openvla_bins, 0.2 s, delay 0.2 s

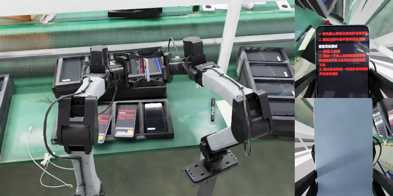R -2 -106 1107, -96 2 27, 8 97 23, 77. L -23 -112 1138, 83 -21 52, -9 -97 -24, 77. Camera 991, 0 -72 -69

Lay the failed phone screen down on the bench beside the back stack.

128 127 127 130 128 128 129 127 129 128 128 127 129 255
